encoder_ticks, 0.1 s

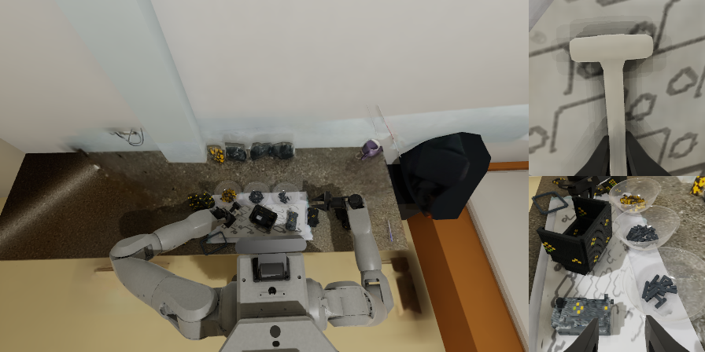R joints 7 -34 -4 99 -11 -7 80, 465 -259 198, 16 90 -40, 98 -18 0, 31. L joints 49 57 -93 -103 69 44 -12, 449 200 20, 18 -18 -97, -72 -70 -1, 11. Camera 31 24 1465, 43 -2 -90, -4 -100 0
2132,1658,1998,3173,1928,1972,2960,31,2606,2697,985,877,2838,2553,1906,11

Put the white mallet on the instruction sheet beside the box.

2132,1658,1998,3173,1928,1972,2960,31,2603,2697,984,876,2836,2546,1903,0
